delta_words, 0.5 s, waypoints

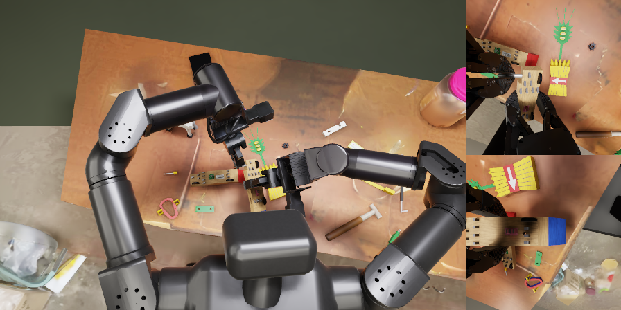R 75 1182 305, -47 88 8, -86 -44 -25, 46. L 28 1128 359, 16 96 -25, 39 -29 -87, 6. Camera 1315, 1 95 32, 100 -1 0

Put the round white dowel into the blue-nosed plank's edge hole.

R near 1 tipaway 0 close 46 L right 8 down 3 away 1 ccw 1 tipleft 1 close 6
